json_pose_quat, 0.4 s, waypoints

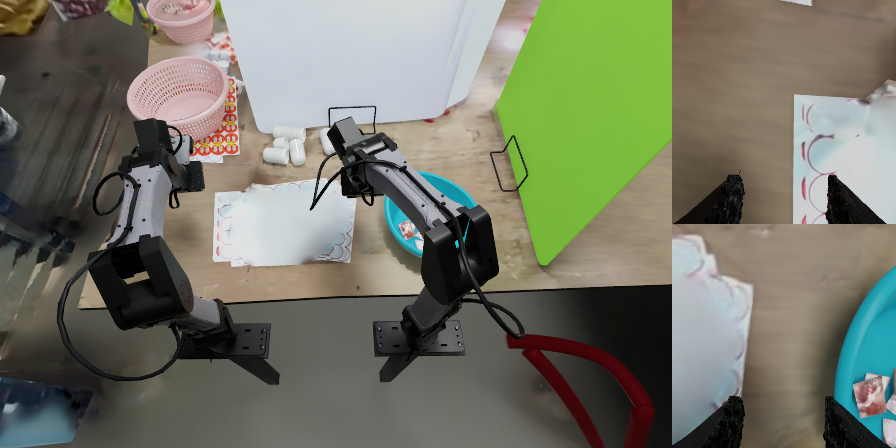R 324 -113 157, 39 -13 -91, -3 -99 13, 40. L 349 314 165, 52 8 -85, 11 -99 -2, 40. Camera -184 -41 878, 49 0 -87, -1 -100 -1
{"right": {"position": [0.324, -0.113, 0.157], "rotation": [0.066, 0.977, 0.001, 0.200], "gripper": 0.040}, "left": {"position": [0.349, 0.314, 0.165], "rotation": [0.026, -0.961, -0.052, -0.272], "gripper": 0.040}}

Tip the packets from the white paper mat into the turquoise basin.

{"right": {"position": [0.292, -0.149, 0.209], "rotation": [0.135, 0.977, 0.023, 0.165], "gripper": 0.041}, "left": {"position": [0.320, 0.309, 0.200], "rotation": [0.012, -0.972, -0.043, -0.229]}}
